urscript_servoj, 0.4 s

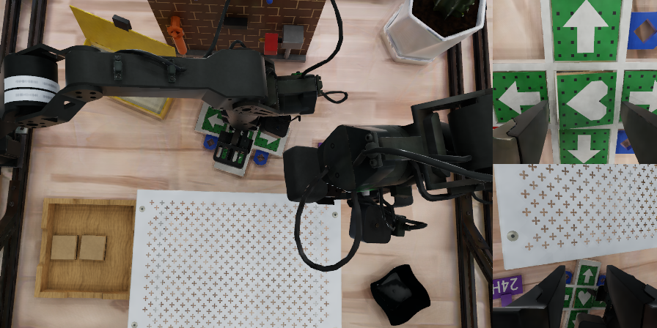R joints 9 85 78 -56 -7 -81, -78 -110 216, -20 44 -88, 1 89 45, 28. L joints 8 139 117 -71 -1 23, 58 1 39, 1 2 -100, -96 27 0, 49. Camera -116 -12 742, 14 0 -99, 3 -100 0
servoj([0.1649, 1.4761, 1.3555, -0.9708, -0.1307, -1.4131]) # right
rq_move(165) # right
servoj([0.1428, 2.4303, 2.0457, -1.2412, -0.0219, 0.3971]) # left
rq_move(98) # left

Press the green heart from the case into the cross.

rq_move(166) # right
servoj([0.1425, 2.4345, 2.0524, -1.2459, -0.0219, 0.3971]) # left
rq_move(165) # left
